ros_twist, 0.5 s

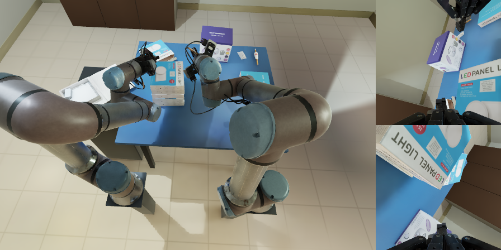R 596 8 280, 81 16 -57, 41 54 74, 0. L 561 204 300, 84 -37 -40, -51 -28 -81, 0. Camera -189 28 986, 49 1 -87, 5 -100 2

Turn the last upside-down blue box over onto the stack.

right_twist: {linear: {x: 0.016, y: -0.032, z: 0.026}, angular: {x: -0.25, y: 0.15, z: 0.02}}
right_gripper: {position: 0.000}
left_twist: {linear: {x: 0.000, y: -0.045, z: 0.030}, angular: {x: -0.27, y: 0.20, z: 0.05}}
left_gripper: {position: 0.000}
